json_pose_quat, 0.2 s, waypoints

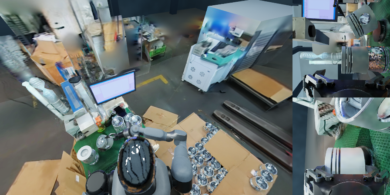R 361 291 138, 1 87 -48, 13 -48 -87, 98. L 109 372 182, 86 50 0, 0 0 -100, 103. Camera -84 -33 1177, 66 -3 -75, -7 -100 -2
{"right": {"position": [0.361, 0.291, 0.138], "rotation": [0.506, -0.860, -0.053, -0.035], "gripper": 0.098}, "left": {"position": [0.109, 0.372, 0.182], "rotation": [0.613, -0.613, 0.352, -0.353], "gripper": 0.103}}

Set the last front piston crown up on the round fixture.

{"right": {"position": [0.357, 0.307, 0.139], "rotation": [0.574, -0.818, -0.028, -0.028], "gripper": 0.057}, "left": {"rotation": [0.614, -0.613, 0.353, -0.352]}}
